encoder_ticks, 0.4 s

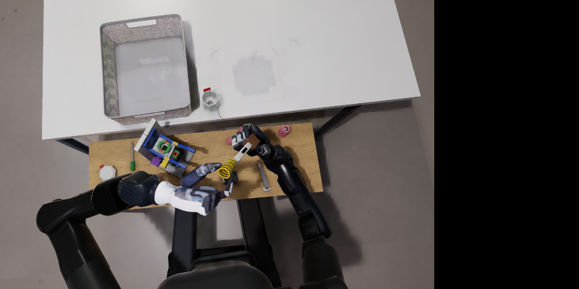R joints -23 -17 17 5 84 5 43, 373 -136 297, -20 -4 98, 86 47 19, 28, tips -55 89 160, -59 137 172, -48 91 112, -66 101 104, -85 106 97. L joints -61 39 -52 -29 123 7 30, 300 -53 379, 50 -75 43, -79 -60 -13, 27, tips -5 94 163, -6 148 169, 13 109 112, 26 107 111, 47 108 113. Camera 208 -24 1061, 22 -3 -97, -16 -99 -1
1785,1851,2236,2109,3004,2100,2538,28,-55,89,160,-59,137,172,-48,91,112,-66,101,104,-85,106,97,1354,2488,1459,1717,3447,2123,2387,27,-5,94,163,-6,148,169,13,109,112,26,107,111,47,108,113

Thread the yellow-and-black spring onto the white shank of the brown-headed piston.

1785,1851,2236,2109,3004,2100,2538,0,-55,88,160,-59,137,172,-48,91,112,-66,101,104,-85,106,97,1363,2464,1473,1738,3461,2113,2409,0,-5,94,163,-6,147,169,13,109,112,26,107,111,47,108,113
